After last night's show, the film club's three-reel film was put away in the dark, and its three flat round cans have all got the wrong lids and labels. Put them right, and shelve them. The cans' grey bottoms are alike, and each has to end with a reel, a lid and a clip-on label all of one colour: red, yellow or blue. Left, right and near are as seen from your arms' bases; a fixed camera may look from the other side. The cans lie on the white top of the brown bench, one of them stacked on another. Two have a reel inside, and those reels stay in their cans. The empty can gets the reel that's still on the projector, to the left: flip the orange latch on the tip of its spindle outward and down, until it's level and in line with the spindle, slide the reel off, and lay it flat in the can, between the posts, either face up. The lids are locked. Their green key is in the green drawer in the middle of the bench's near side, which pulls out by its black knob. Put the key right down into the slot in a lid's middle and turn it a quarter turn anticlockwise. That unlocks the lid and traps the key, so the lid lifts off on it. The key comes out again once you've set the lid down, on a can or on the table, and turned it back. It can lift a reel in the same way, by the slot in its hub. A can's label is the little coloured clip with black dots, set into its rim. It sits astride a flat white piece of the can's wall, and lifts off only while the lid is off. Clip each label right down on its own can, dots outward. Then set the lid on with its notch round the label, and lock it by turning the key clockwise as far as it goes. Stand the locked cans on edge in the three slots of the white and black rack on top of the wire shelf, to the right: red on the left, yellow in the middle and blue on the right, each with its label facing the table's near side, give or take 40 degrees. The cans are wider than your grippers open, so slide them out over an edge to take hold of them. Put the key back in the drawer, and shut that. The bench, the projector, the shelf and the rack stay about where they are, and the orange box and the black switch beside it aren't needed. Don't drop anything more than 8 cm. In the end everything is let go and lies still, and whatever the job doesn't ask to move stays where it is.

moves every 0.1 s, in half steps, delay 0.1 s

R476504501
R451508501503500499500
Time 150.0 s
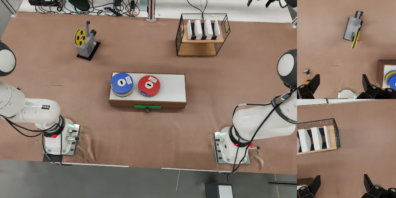C566 R641661452503600507599498487089e632613328 L379659446494600495600506494089e369611335

R424510502
R405512502504500501500
R400512498
R404512496506502499500
R406510493507502500500
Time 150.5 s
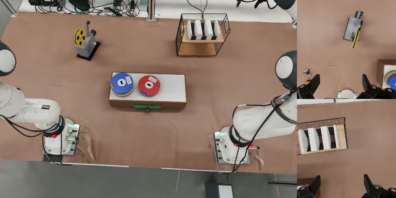C566 R626664453502600508599498489089e630613328 L379659446494600495600506494089e369611335

R409510492508502498500
R437504490507502497500
R438504485507502497494
R436504484507504497494
R425508483508504496495
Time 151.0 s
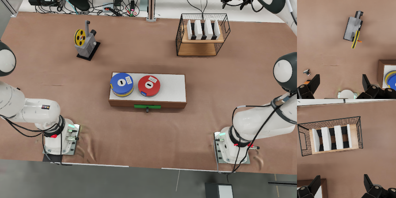C566 R610666453501599510600500490086e627613328 L379659446494600495600506494089e369611335

R442504483506502494500
R438506481506502494500
R437506480508502496500
R428508478508502496500
R446506481508502496500
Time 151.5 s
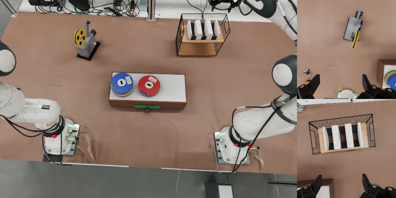C566 R595669452501599512600500490083e625613327 L379659446494600495600506494089e369611335

R443506477508502496500
R440508475508504496500
R431510471508504496500
R449506476508502496500
R446508473508502496494
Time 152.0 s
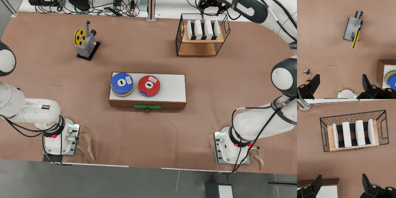C566 R581672449500599514600501491083e623613326 L379659446494600495600506494089e369611335

R443508470509502494494
R434512466511504495495
R451506470508502496500
R448508466508502496500
R448508463509502497500
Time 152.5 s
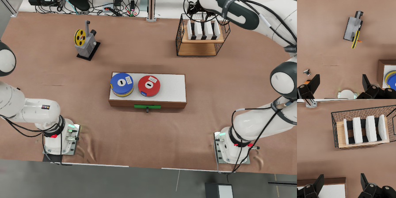C566 R568675444501599516600501492078e621613325 L379659446494600495600506494089e369611335

R438512459511502495500
R456508466509502497500
R454510460509502497500
R452510456509504497500
R445514449511504495500
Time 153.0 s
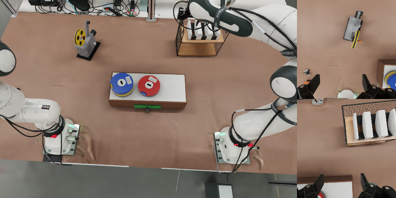C566 R555679438500598518600501492078e620613323 L379659446494600495600506494089e369611335

R458508458511502495500
R459510453509502497494
R458510451509502497494
R453514445509502497494
R467510456509502497500
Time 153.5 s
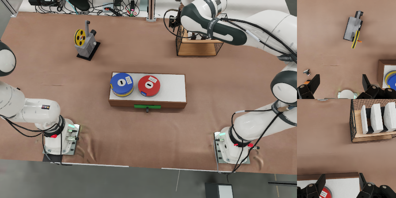C566 R544683430501598520600501493072e618613321 L379659446494600495600506494089e369611335

R467510449509502497500
R466512446511504498500
R460514437512504496500
R471508450512502496500
R473510443511502498500
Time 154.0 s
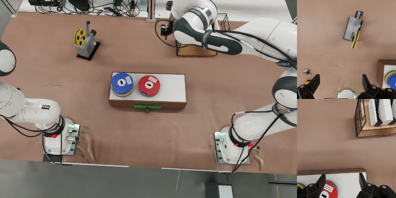C566 R534687420501598522600500493072e617612318 L379659446494600495600506494089e369611335

R472510441511502498500
R468514433511502498500
R479510448511502498500
R480510443511502498495
R479512441511502498495
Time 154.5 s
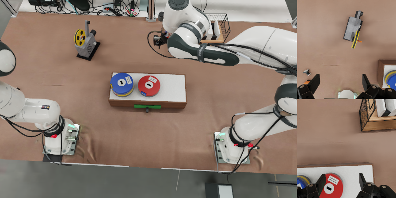C566 R525691409501597524600500494072e617612315 L379659446494600495600506494089e369611335

R473516432511502498495
R483510446511502498500
R483510443511502498500
R481512442513502499500
R475516433513502499500
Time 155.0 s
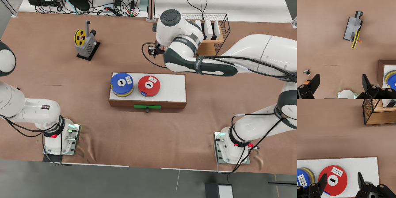C566 R519695397502597525600500494067e616612312 L379659446494600495600506494089e369611335

R482512447513502499500
R482514445513502499500
R483516443512502501500
R477520434512502501500
R485514450512502501500
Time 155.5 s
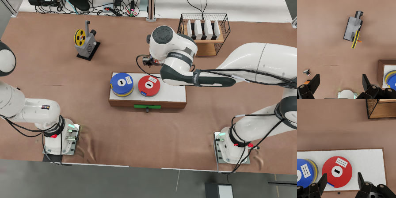C566 R512700385502596528600500495067e616612309 L379659446494600495600506494089e369611335

R484516448513502499495
R480520446512502501495
R474528437512502501495
R479522452510502499500
R477528451509500501500
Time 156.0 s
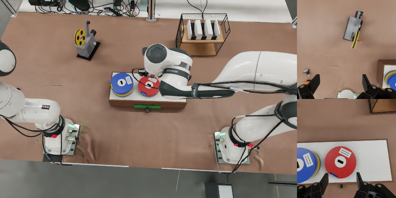C566 R507705373502595531600500494062e615612308 L379659446494600495600506494089e369611335

R474536449509500501500
R468546440507500500500
R473538453
R472544452504500501500
R473550453506500502500
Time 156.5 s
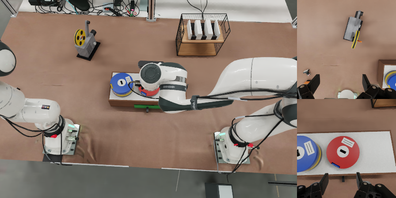C566 R503712362503594534600499495062e613612308 L379659446494600495600506494089e369611335

R472560445506500502500
R477548456
R481556456505500503494
R485562461505500503494
R488576456506500502494
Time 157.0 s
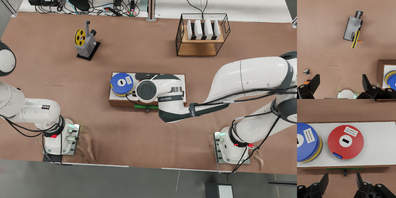C566 R500721353503593537600499495059e609614313 L379659446494600495600506494089e369611335

R493560464
R496566466
R498570470505500503500
R502576472505500503500
R502566475
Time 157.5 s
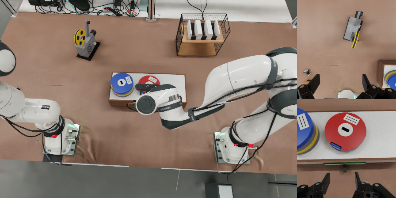C566 R500734347503592539600499495056e605616319 L379659446494600495600506494089e369611335

R503560478503498502500
R499550483
R500544486
R499538487
R499532490
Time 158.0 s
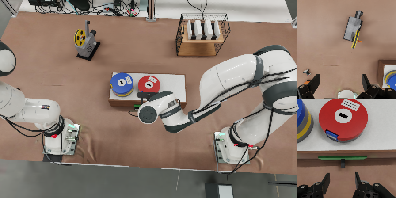C566 R502744342503592540600498496056e601618323 L379659446494600495600506494089e369611335

R497526493
R497524493
R497522493505500503500
R499522494505500503500
R499522494
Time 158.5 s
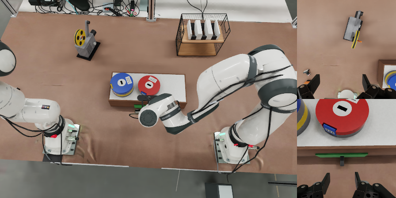C566 R502749341503592540600498496056e598619325 L379659446494600495600506494089e369611335

R498516496
R498510499
R497506501
R496502502
R496502502
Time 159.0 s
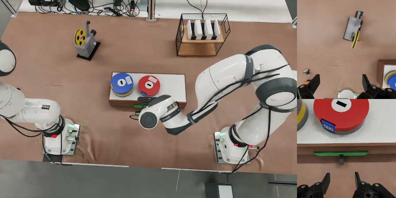C566 R502751340503591540600498496056e597620326 L379659446494600495600506494089e369611335

R496502502
R497502501
hold
hold
hold
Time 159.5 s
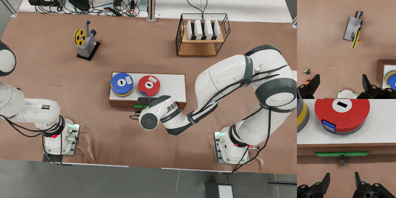C566 R502751340502591542600500496056e597620326 L379659446494600495600506494089e369611335

hold
hold
R498514511
R497530519
R495554533
R492574541
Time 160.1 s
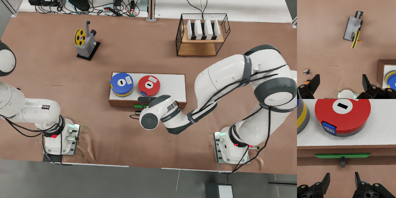C566 R502752342501590543600500496056e596621327 L379659446494600495600506494089e369611335

R492566533
R486570532
R481570533
R481568528
R483568522
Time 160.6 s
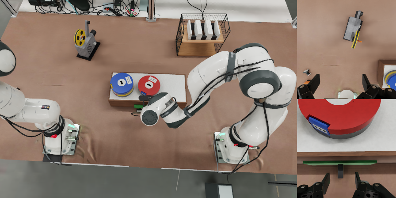C566 R502765349502590543600500497056e590627335 L379659446494600495600506494089e369611335

R484548513
R484524506
R483506501499502502460
R484494502501500503460
R486492503502500501460
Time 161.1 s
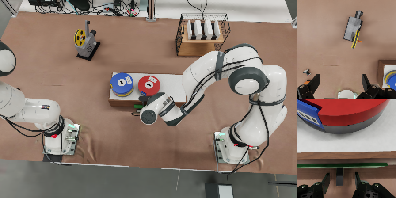C566 R502774351502591541600499496047e586632340 L379659446494600495600506494089e369611335

R489492502502500501463
R491494503502500501479
R496496502500502500485
R496496502500502500485
R496496502500502500485
R496496502
R496496502
R496496502
R496496502
R497496483
R496496463
R494496433
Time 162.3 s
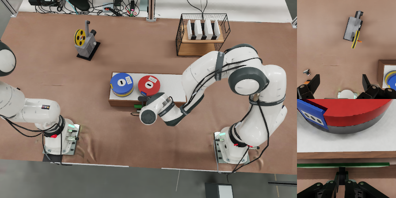C566 R501773351502591542600500496015e586632339 L379659446494600495600506494089e369611335

R493496406
R493496406
R493496399
R493496399
R492496411
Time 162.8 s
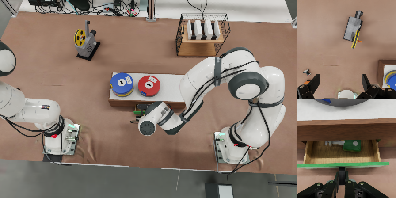C566 R500773338502590543600500495015e583632335 L379659446494600495600506494089e369611335

R492496408
R492496411
R493496413
R493496435
R493496445
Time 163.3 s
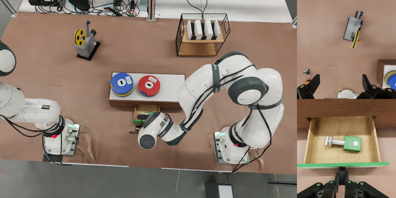C566 R500773324502590543600500495015e580633331 L379659446494600495600506494089e369611335

R493496452
R494496455
R494496455
R494496458
R495496461
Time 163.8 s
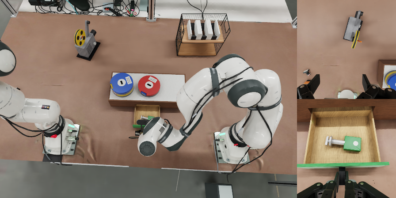C566 R499773317502590543600500495015e578633329 L379659446494600495600506494089e369611335

R496496463
R494496465
R494496465
R496496471
R494496477
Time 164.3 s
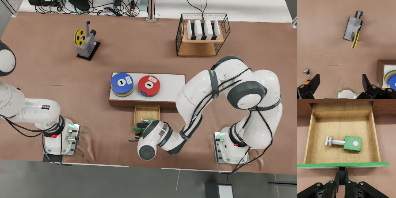C566 R499773313502590543600500495015e577634328 L379659446494600495600506494089e369611335

R495496482
R494496484
R496496485
R496496485
R496496485
R496496485
R496496485
R496496485498498499518
R496496485498498499518
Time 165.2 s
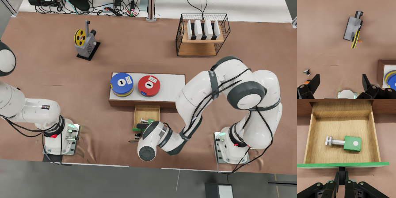C566 R499773312502590543600500495015e577634327 L379659446494600495600506494089e369611335

R496496485498498499518
R500500486497498498509
R513506492
R513508494
R513508499
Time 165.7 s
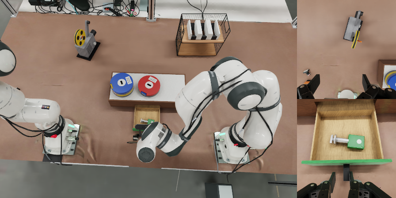C566 R497772311500590543600502496033e577634327 L379659446494600495600506494089e369611335

R512506501
R511504502
R508502503
R507500504
R504500505
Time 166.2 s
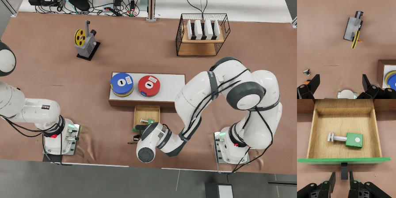C566 R498773310502591542600500496033e577634327 L379659446494600495600506494089e369611335

R505500503
R504472498
R503446492
R503418499493492500500
R501394513489486502500
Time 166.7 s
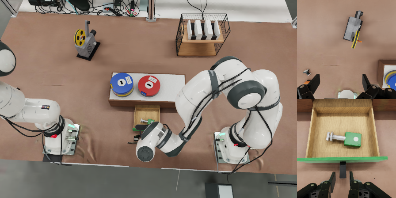C566 R499771309503592539600498496033e579633328 L379659446494600495600506494089e369611335

R504384527488480504500
R509384537484476506500
R514390543481474507500
R516404542483474508500
R515408550484474509500 L516504494500504500500
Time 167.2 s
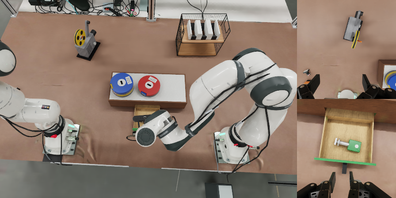C566 R498753311501597524599496510033e593623326 L379659446494600495600506494089e369611335

R517412554484472509500 L533510486500508500500
R514420555488474511500 L543512483500510500500
R513422564491476513500 L563518474501514498500
R512424568496476514500 L574522468501518498500
R512422573496476514500 L583524462502520497500
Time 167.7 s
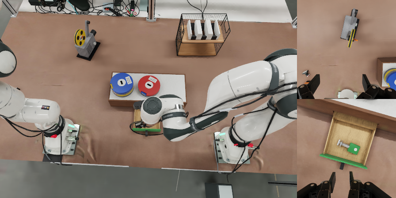C566 R501739317497600504596502527033e607614315 L386661445493600494599506489089e370611335

R510420576497476515500 L588524455502522497493
R510418579494476516500 L586524449502522494493
R513418574491476513500 L586524447502522494493
R509436552494484508500 L559516458502516494500
R507434548493484510500 L558516457503516495500
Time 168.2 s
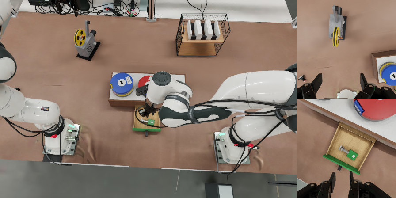C566 R504729330491599492590512542033e614612302 L402666439493600494597505476082e371611332

R505430547488482511500 L561518454503518495500
R507422555485478512500 L575522449502522494500
R504432548491484511500 L558516457502518494500
R502432552489484512500 L560518453502518494495
R503432550488482514500 L561520452502520494495
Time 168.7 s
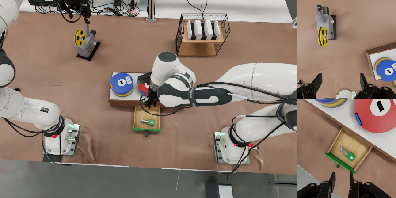C566 R506721339487597481583521551033e616612303 L415670433493600494594505467082e372611329

R507428558486478514500 L570524446502522494495
R503440550489486512500 L553518453503518495500
R501442556487486513500 L554518452503520495500
R499444559486482514500 L556520448502520494500
R499442567482480517500 L565522442502522494500
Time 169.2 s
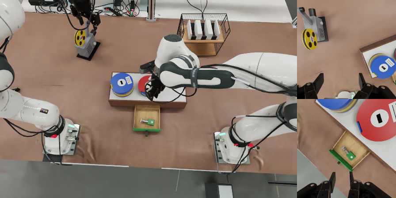C566 R509712347484594471574531559033e617612306 L426674427493600495590504456077e373610327

R495454559485486512500 L549518451502518494500
R493458565484486513500 L550518447502518494495
R489460567481484514500 L552520443502520494495
R491456575479480517500 L559524436502524494495
R490464565484486513500 L544518448502518494500
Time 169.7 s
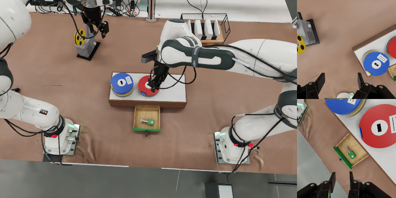C566 R510705356481589460564543564033e616612313 L438679419494600495584503446072e374610325

R487466573483486515500 L544520445502518494500
R486468575482484517500 L546520442502520494500
R486466582481482518500 L553524434502522494500
R487474570486488514500 L541518446502518494500
R484480578484488516500 L540520440502518494494
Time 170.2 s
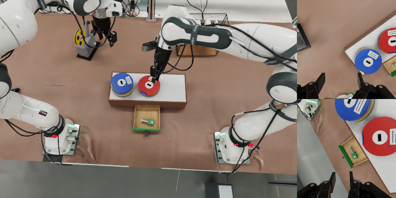C566 R510700366478583448551555566033e613615326 L449684410494600496577502437072e375610323

R482484582483486518500 L541522438502520494494
R481484590480484520500 L546526430502522494494
R482488577484490516500 L533518443502518494500
R482492584484490516500 L534520438502518494500
R483492587483488518500 L533522436502520494500
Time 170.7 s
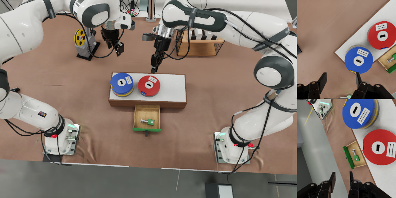C566 R509698378475574438537567564033e611621341 L458689400494600496570501428065e375610321

R481490593482484519500 L540526426502522494500
R484492578486490514500 L528518439502518494500
R486498560492494509500 L526520436502518494495
R491504539 L525522433502518494495
R494502523 L531526425502522494495
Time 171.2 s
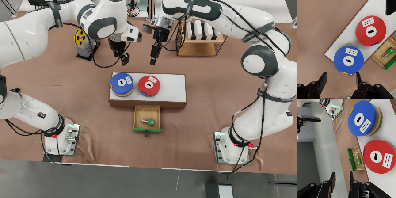C566 R507697389472565429524576560033e608629354 L466694389495600496561500421063e375610319

R497498515 L521518440503516495500
R498498511503502495500 L522520435503518495500
R498502511503502495500 L522522431502518494500
R502506508502502494500 L526526421502520494500
R503510507502502494500 L517520439501516496500
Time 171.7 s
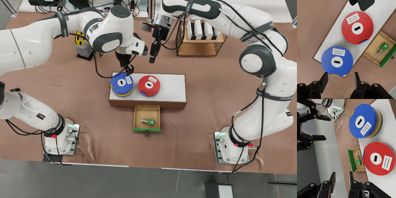C566 R506695390471564429523577560033e608631356 L473700377495600497552500414061e375611317

R503510507502502494500 L515522438501516496494
R504508505 L519526436502518494494
R502506504 L525532426502522494495
L518524440502516494500
L519528438501518496500
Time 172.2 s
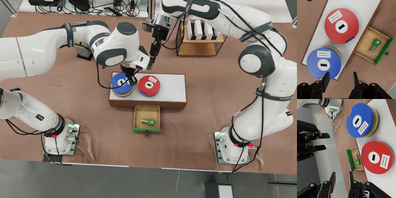C566 R506697391472565430526576560033e607631356 L478706365496600498542500409055e376611315

L524534439501518496500
L529542431499522494500
L524534446498518496500
L527542446498518496494
L531548446496520495494
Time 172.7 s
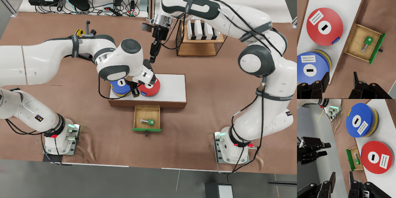C566 R506697391472566430526575560033e607631356 L482711354497600500532501405055e376611314

L537558438496524495495
L528548451497520498500
L528554454498520499500
L529560459498522499500
L533572457501526498500
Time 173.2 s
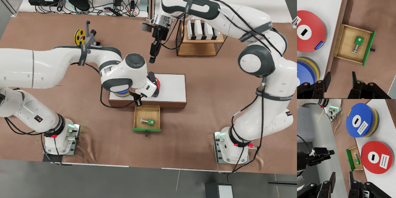C566 R506697391472566430526575560033e607631356 L487720344498600499521499402049e379611316

L525558469501522498500
L523566472501522498494
L523574479501522498494
L523586479503524499494
L518570483500518500500
